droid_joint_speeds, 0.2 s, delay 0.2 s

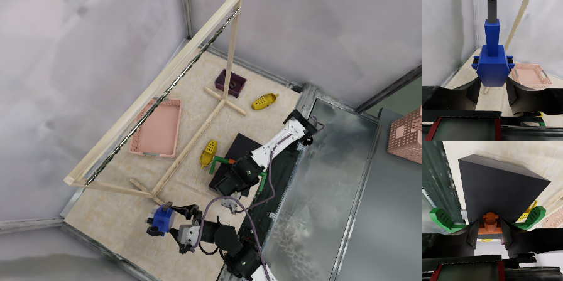R joints 66 120 113 -81 -1 -33, 169 39 125, 0 4 -100, 99 15 0, 56. L joints -19 44 45 -6 -35 -14, 298 296 300, 96 27 -7, 28 -94 21, 62. Camera 206 209 1007, 14 -27 -95, -89 -46 0

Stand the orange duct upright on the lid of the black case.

[-0.01, 0.00, -0.05, 0.04, -0.03, -0.04, 0.37, 0.00, 0.00, 0.00, 0.00, 0.00, 0.00, 0.76]
